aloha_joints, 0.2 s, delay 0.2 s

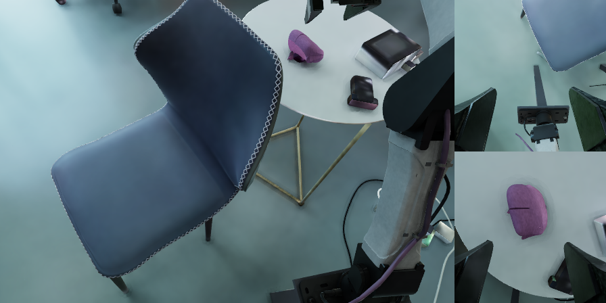R joints -7 130 143 -68 -4 -7, 520 -345 816, 57 0 -82, 2 -100 1, 87. L joints 12 87 109 -86 6 10, 280 332 899, 45 -1 -89, 0 -100 1, 87. Camera 31 -6 1162, 47 -16 -87, -19 -98 8
[0.204, 1.510, 1.906, -1.505, 0.099, 0.180, 1.00, -0.126, 2.261, 2.491, -1.193, -0.070, -0.127, 1.00]

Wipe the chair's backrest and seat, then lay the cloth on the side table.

[0.204, 1.510, 1.906, -1.505, 0.099, 0.180, 1.00, -0.126, 2.269, 2.487, -1.193, -0.069, -0.127, 1.00]
